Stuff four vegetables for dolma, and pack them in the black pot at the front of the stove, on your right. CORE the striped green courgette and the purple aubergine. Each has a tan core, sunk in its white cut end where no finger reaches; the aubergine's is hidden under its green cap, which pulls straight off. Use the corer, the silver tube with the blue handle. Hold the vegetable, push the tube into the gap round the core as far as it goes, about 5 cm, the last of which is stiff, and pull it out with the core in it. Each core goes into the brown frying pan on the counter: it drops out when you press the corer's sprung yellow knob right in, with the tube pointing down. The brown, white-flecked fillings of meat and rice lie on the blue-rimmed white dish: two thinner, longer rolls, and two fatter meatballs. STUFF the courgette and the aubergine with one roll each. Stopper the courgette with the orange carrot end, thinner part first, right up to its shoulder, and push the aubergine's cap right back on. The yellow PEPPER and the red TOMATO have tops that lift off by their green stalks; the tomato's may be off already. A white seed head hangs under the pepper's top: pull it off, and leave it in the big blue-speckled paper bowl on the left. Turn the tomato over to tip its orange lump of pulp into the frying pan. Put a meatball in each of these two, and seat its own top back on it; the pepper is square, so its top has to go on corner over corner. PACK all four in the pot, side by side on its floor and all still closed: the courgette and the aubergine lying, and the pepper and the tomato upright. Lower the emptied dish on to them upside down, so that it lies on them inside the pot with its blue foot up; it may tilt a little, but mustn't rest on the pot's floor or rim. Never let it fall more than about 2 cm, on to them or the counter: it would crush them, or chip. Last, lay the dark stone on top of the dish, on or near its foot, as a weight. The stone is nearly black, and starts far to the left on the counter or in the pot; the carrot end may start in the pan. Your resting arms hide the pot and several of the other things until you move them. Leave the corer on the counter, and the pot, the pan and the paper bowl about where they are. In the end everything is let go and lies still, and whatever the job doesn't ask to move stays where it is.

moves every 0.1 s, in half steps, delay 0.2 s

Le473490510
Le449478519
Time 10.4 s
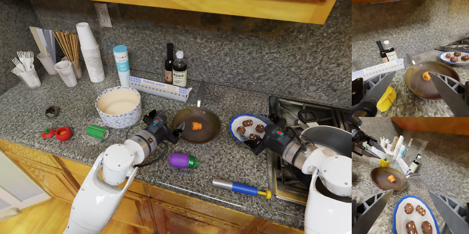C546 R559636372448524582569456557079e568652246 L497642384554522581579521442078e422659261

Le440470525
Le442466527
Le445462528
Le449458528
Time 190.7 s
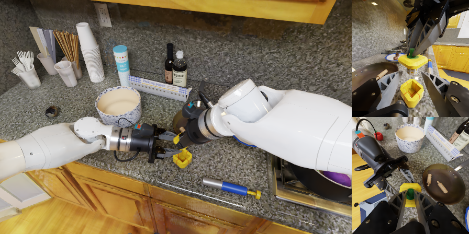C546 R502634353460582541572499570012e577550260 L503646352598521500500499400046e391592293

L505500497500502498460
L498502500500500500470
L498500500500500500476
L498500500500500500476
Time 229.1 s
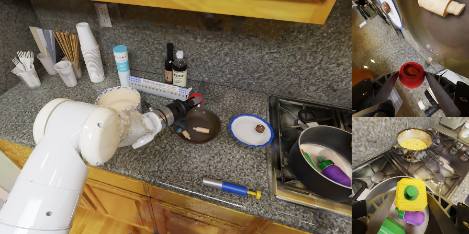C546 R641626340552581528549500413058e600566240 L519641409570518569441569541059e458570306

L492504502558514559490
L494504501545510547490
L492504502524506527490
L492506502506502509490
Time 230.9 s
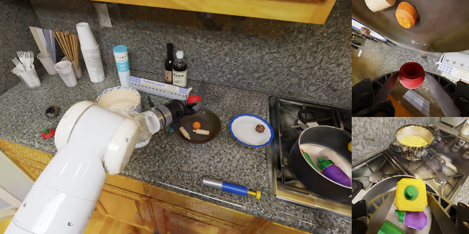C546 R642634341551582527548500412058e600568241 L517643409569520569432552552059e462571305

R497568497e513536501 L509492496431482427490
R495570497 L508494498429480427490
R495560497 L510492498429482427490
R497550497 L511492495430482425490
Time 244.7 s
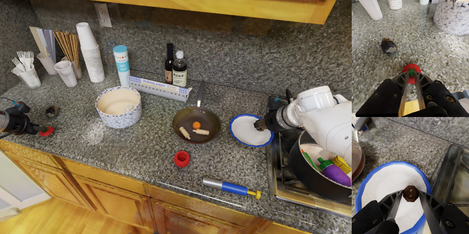C546 R584660387490585552598500519032e580575273 L363661384526584548587500451009e378589278

R437478473502494502490e526478468 L575478486503510497491
R434490467500494502490e526486470 L579486485502510498491
R436492469500494502490 L576484483502512498491
R434492469502494502490 L576484483502512500491
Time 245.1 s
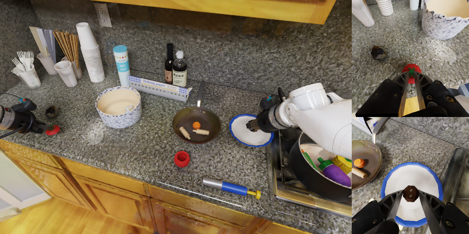C546 R572655381488585551597500523032e583568267 L377656380529584546584500446009e374589270

R434490469502494500490 L574486482502510500491
R434492467500494500490 L576486483502512500491
R434490469500494500490 L574486482502510500491
R436492469500494500490 L572486482502510500491
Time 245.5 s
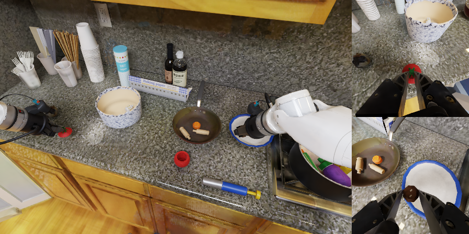C546 R558655374486585550596500527032e585565263 L391654376533584544580500440009e372591265

R434490469502494502490 L574486482502512498491
R434492469502494502490e506498490 L572486482502510498491
R434492469500494500490 L571488480500510500491
R434494469500494500490 L573488480500510500491
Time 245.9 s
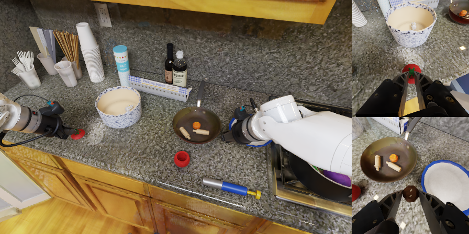C546 R547654368485585550595500530032e586562262 L404652373536583542576500436009e371592263

R434496467500492500490 L573486480502510500491
R432494468500492500490 L571486480502510500491
R432492470502494500490 L571488480502510500491
R432492470502494500490e495498505 L571488480500510500491
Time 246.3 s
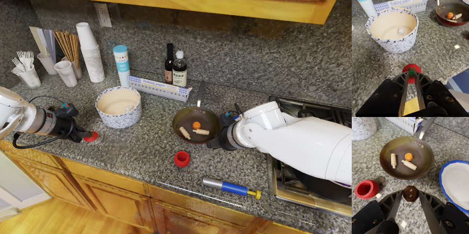C546 R534653361482585549594500534032e585561261 L418651369538583540572500431009e371592263

R434494467500492500490e495500507 L571488478500512500491
R436498469500492502490 L570486481502512500491
R442500470 L571488480500510500491
R447498473500496500490 L571488480500510500491
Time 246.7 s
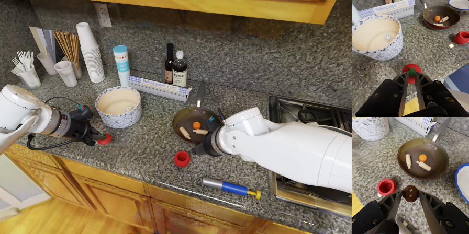C546 R521652355480585549593500538032e583560262 L432649364541583537567500426009e372591264

R450496476500494498490 L571490478500510500491
R457494481 L569492479500510500491
R459496482500496500490 L571492478500510500491
R468504484 L567492479500510500492
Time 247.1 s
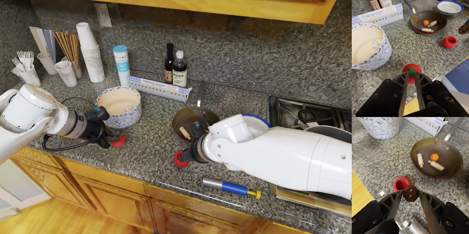C546 R510652349479585548592500540032e580558264 L448646360544583534562499421009e374588268

R475512489502496500490 L563492478500510500492
R486518493 L557492481500508500492
R493520495 L554494484500508500492e514470519
R500512498 L533496491e510472510
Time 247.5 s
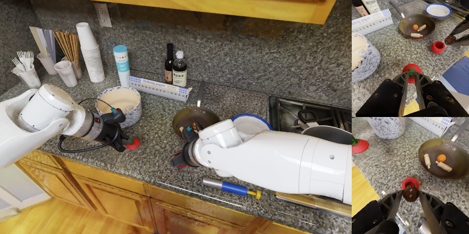C546 R505654347478585548591500542032e578558266 L461645356546583531557499418009e376585272

R502508498 L523498493502504502492
L529496492
L528496490500504500492
L523496493
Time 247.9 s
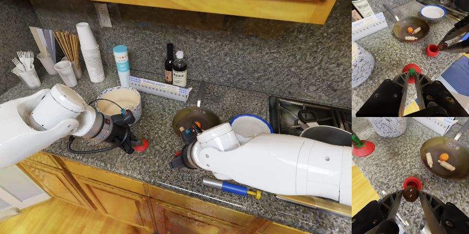C546 R504655347477585548591500542032e578558266 L467644354547583530555500416009e378581275

L521496495500504500492e510474508
L521496493e510472506
L509498496
L510498498
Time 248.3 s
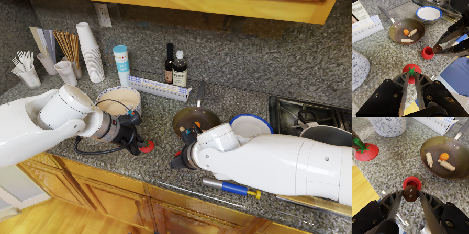C546 R504655347478585548591500542032e578558266 L471644353547583529553500415009e379578277

L516498497500502498492
L516498497
L511498495e509474502
L512496497500502500492e511468502
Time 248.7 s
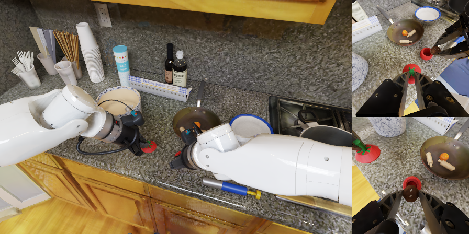C546 R504655347478585548591500542032e578558266 L474644352548583529552499415009e381576278

hold
hold
hold
hold
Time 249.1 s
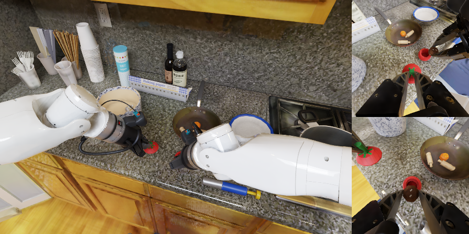C546 R504655347478585548591500542032e577559267 L475644351547583528551500414009e382572278

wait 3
R495502515
R492506528
R490512531500502498490
R489518525
R490522512 Le505478497
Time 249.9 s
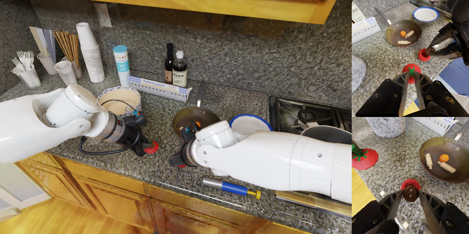C546 R504656350478585548591499542032e576559269 L475643352548583528551499414009e382572278

R495522503 Le507474496
R500514498498500500514 L496502501
R500506500498500500510
R498502500500500500508
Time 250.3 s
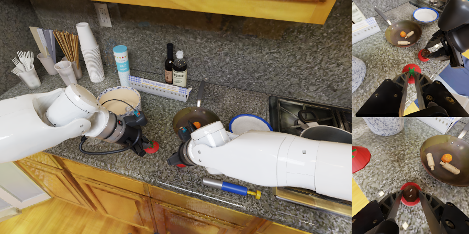C546 R503660353479585548591499542033e574561271 L475643351548583528551499414009e383569278

hold
hold
hold
R501484494
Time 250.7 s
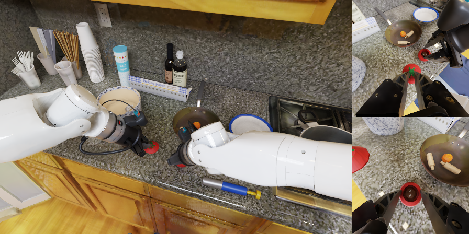C546 R503660353479585548591499541042e574561271 L475643351548583528551499414009e383569278

R504468489
R511454485505494505500 L513506495
R517446484512488510500 L527512490
R528474478518484515528 L541518483e526470515
R534500478522480518528e590550435 L547520482500504500492e531466518
